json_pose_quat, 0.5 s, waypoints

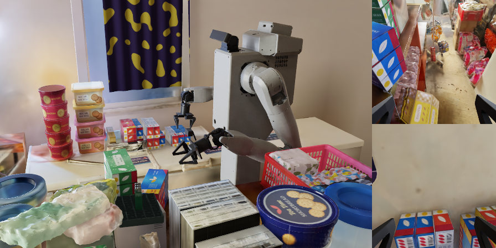R 167 -474 -21, 10 6 -99, 99 -6 9, 89. L 451 240 123, 94 -2 -35, -2 -100 0, 89. Camera 926 1636 820, -32 -88 -34, -94 34 0
{"right": {"position": [0.167, -0.474, -0.021], "rotation": [0.012, 0.725, 0.686, 0.054], "gripper": 0.089}, "left": {"position": [0.451, 0.240, 0.123], "rotation": [0.004, 0.821, -0.007, 0.571], "gripper": 0.089}}

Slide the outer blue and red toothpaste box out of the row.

{"right": {"position": [0.111, -0.581, -0.066], "rotation": [0.001, 0.701, 0.713, 0.005]}, "left": {"position": [0.452, 0.238, 0.124]}}
